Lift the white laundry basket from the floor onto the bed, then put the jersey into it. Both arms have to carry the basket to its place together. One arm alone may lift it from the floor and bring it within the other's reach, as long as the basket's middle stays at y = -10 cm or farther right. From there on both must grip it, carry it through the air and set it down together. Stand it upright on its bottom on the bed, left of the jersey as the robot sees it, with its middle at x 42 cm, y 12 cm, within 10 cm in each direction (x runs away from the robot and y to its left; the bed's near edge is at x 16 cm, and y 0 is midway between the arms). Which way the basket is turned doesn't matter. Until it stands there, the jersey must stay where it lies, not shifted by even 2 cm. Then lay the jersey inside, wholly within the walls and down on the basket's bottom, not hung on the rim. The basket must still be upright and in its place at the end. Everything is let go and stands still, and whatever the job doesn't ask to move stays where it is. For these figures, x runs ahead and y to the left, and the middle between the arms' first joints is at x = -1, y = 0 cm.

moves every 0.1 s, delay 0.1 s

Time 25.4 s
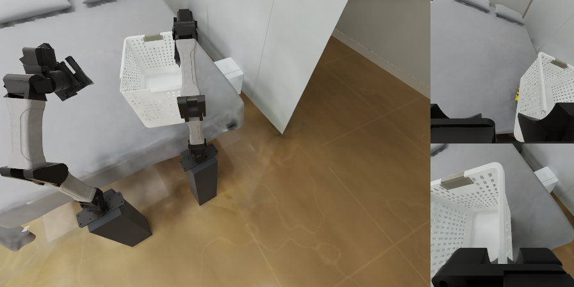C558 R461656445473577557596523515010 L379643399485558580586468539072

R471494483507489495490 L511501507
R479498487506492495490 L509502506
R486500492505495495490 L507502506499499499500
R493498498506499496490 L505503505
R495497499506499497490 L504504505
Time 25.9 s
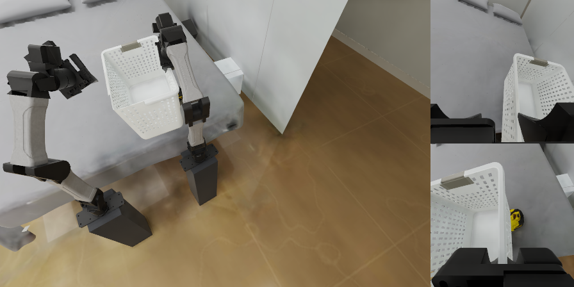C558 R448656437465577553592518534010 L383641401487558581586466538072

R496496499506499498490 L505504505
R496496498506499498490 L505504505
R496495498506499498490 L504504505
R496495499506499498490 L503505504
R497495500506499498490 L503505504
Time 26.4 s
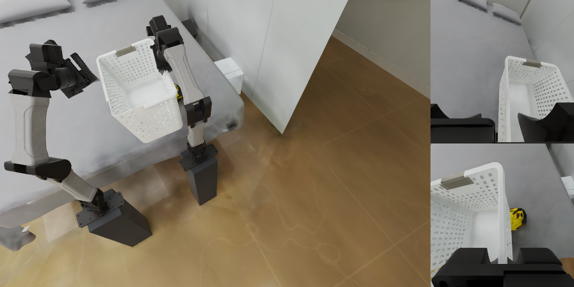C558 R445657434464577552591516539010 L384641401487558581586465538072

R497496500506499498490 L503505504
R497496501506500499490 L503505504499499500500
R499495503506501499490 L503505504
R502494505506502499490 L502505504
R503494506506502499490 L502505504
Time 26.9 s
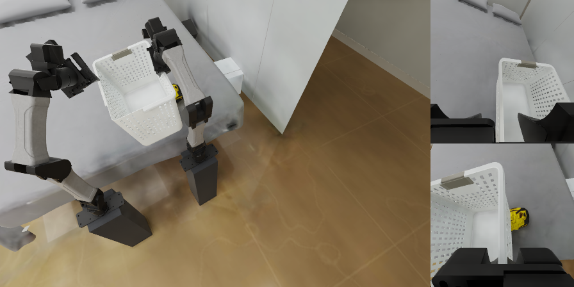C558 R443657432463578551589514543010 L385641401487558581586465538072

R503494506506502499490 L502505504
R503494506505502500490 L502505504
R503494506505502500490 L501505504
R503495505504502500490 L500504503
R503497503503501499490 L500503502
